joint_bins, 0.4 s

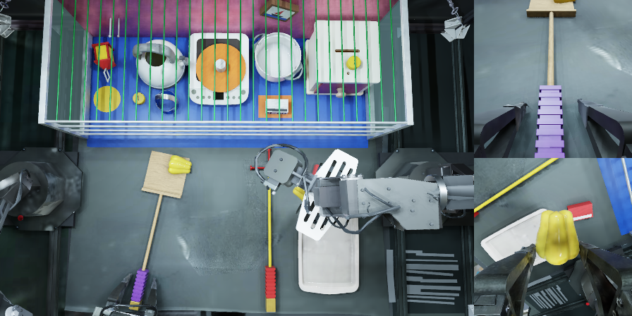R joints 2 -11 16 0 84 32, -14 -172 203, 0 -1 -100, 88 -48 0, 46. L joints -61 39 3 33 96 -151, -224 212 18, 83 -18 -53, -21 -98 0, 51. Camera -1 -7 853, 9 -2 -100, 0 -100 2

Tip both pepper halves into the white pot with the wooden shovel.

128 128 128 128 128 128 129 129 129 128 128 128 128 216
